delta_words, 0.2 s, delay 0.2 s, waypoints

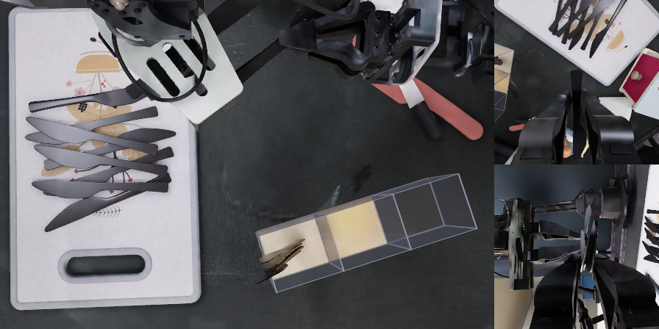R 48 487 146, -99 0 13, 0 100 -1, 6. L -67 484 116, -2 100 0, -62 -1 78, 10. Camera 709, 2 100 7, 100 -2 0

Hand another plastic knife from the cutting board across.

R near 1 tipaway 0 close 6 L right 3 up 10 near 1 cw 1 tipright 1 close 7
